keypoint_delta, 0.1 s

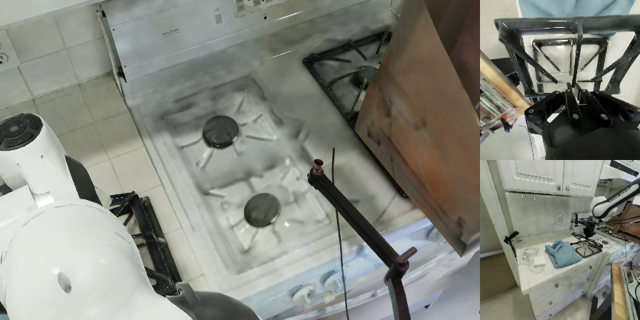R -279 893 412, 0 100 0, -38 0 93, 8. Camera 1013, 0 83 55, 100 0 0

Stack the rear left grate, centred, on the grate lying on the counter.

R500509500497501508504501493
